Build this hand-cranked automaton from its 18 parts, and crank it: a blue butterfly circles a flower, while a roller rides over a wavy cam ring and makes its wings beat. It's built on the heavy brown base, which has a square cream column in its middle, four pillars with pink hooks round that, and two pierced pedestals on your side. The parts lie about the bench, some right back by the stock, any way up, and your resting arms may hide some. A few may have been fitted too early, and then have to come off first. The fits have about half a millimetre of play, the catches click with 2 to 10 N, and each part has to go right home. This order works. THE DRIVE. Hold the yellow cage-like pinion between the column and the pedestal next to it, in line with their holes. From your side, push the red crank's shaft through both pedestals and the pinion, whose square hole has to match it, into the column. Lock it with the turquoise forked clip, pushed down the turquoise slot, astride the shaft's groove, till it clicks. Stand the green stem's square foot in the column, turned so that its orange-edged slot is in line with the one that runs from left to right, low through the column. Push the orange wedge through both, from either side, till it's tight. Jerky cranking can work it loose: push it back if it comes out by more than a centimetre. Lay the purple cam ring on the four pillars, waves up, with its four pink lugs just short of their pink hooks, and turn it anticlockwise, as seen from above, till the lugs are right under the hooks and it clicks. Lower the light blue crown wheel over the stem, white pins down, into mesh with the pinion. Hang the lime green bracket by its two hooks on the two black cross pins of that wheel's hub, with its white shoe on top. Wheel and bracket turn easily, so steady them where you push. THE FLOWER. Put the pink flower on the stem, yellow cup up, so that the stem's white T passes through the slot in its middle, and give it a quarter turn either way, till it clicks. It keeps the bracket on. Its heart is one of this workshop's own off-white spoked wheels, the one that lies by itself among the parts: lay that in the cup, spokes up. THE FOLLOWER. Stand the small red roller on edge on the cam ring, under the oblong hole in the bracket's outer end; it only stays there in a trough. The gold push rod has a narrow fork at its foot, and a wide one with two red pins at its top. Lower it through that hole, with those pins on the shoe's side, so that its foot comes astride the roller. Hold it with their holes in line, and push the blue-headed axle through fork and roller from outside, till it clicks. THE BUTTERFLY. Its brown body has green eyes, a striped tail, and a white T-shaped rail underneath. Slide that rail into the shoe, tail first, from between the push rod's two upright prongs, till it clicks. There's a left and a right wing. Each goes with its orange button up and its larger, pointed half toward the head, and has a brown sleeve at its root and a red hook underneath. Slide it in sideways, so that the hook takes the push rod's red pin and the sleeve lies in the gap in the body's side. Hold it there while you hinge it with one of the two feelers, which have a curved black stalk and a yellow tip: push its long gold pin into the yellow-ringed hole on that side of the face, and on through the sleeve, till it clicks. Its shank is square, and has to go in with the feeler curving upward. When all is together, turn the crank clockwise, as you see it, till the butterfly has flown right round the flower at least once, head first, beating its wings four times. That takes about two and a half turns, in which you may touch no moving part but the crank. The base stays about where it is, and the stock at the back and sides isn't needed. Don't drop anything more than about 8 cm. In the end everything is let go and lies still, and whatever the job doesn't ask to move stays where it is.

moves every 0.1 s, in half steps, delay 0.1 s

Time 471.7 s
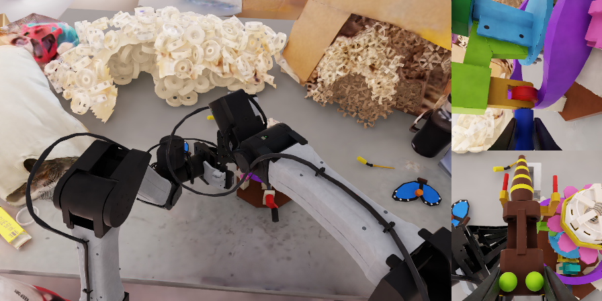C552 R505632363496570572600501505030 L505668379583521551500593462013

R510474525516510501490
R512474524516510501490
R512474524516510501490
R510478521514508502490
R509484515510506500490
R508490509506504501490
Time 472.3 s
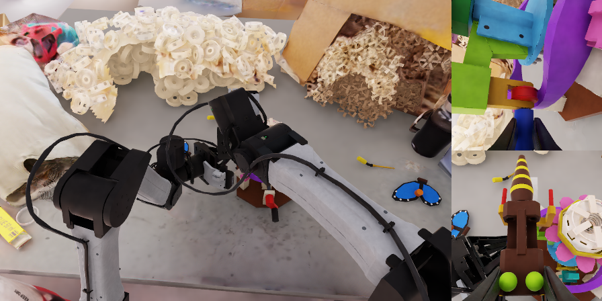C552 R505630366498565576600501502030 L505668379583521551500593462013

R505496503
hold
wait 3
R500502498
R500506498
R500508500
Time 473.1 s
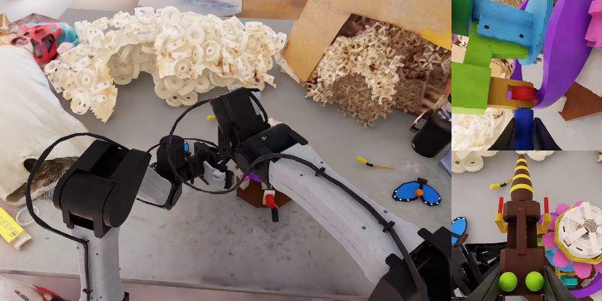C552 R506630366499564577600501501030 L505668379583521551500593462013

R500508500
R500504502
R498504502
R499504504
R497504505
